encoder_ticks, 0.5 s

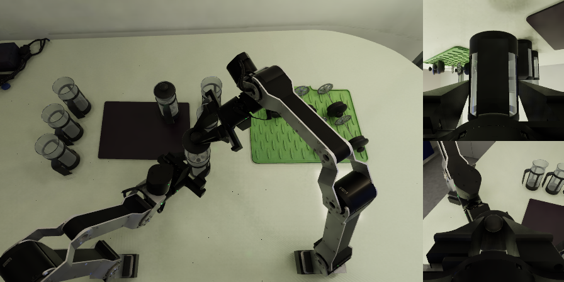R joints 29 112 106 -68 -59 107, 280 44 285, -31 81 -50, 93 36 0, 26. L joints -41 85 21 38 0 0, 282 47 119, 68 -60 -43, 66 75 0, 69. Camera -4 6 867, 42 0 -91, -2 -100 -1
2382,3321,3249,1273,1374,3266,26,1586,3012,2288,2482,2050,2050,69

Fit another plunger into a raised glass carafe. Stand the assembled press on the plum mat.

2383,3345,3102,1420,1376,3267,0,1586,3012,2288,2482,2049,2050,27
